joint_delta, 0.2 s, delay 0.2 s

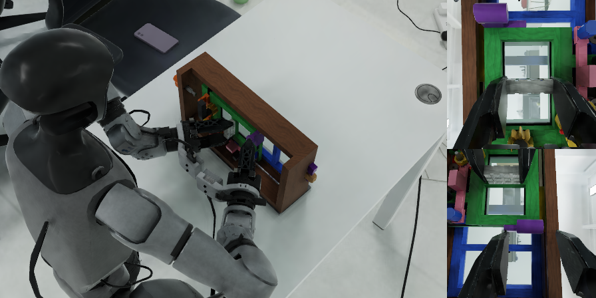R joints -33 -69 73 -21 -28 21 -41, 294 -102 143, 82 58 -1, -1 2 100, 46. L joints -64 37 -105 -13 2 51 51, 317 -23 109, 81 -58 0, 1 1 -100, 42. Camera -168 -475 1054, 40 38 -84, 69 -72 0

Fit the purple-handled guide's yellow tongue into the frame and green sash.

R522478506485494498478501 L501502501500500506501458
